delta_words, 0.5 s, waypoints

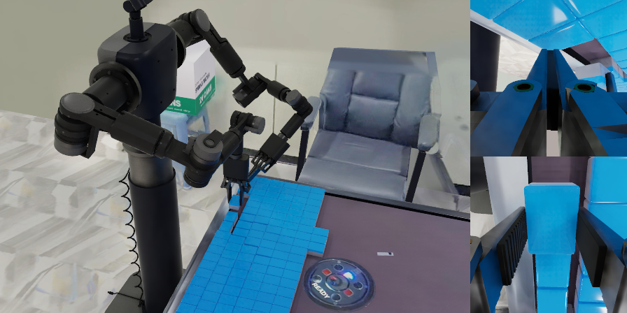R 2 1240 1536, -1 100 0, 95 1 -31, 35. L 51 1231 1655, -64 62 -46, 58 -1 -81, 0. Camera 1293, 0 56 83, 100 0 0

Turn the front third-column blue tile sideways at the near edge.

R left 3 down 17 near 5 tipaway 0 close 11 L left 4 down 14 near 12 tipaway 0
